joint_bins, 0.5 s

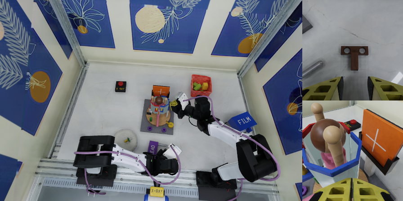R joints 25 85 40 22 -30 -13, 346 -55 162, 51 78 -35, 84 -55 1, 0. L joints -88 98 44 0 -29 -34, 99 -74 43, 51 -49 -71, -69 -72 1, 28. Camera -119 40 946, 52 2 -85, 7 -100 2

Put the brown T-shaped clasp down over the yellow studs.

128 128 128 128 128 128 0 133 143 132 141 129 133 80
